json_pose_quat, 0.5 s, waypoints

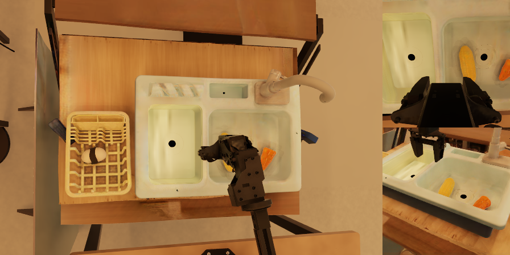R 320 52 131, 0 -3 -100, 0 -100 3, 52. Camera 342 260 796, 4 -22 -97, 2 -98 22
{"arm": {"position": [0.320, 0.052, 0.131], "rotation": [0.013, 1.000, 0.000, 0.001], "gripper": 0.052}}

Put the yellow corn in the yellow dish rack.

{"arm": {"position": [0.319, 0.003, 0.100], "rotation": [0.003, 0.995, 0.097, 0.006]}}
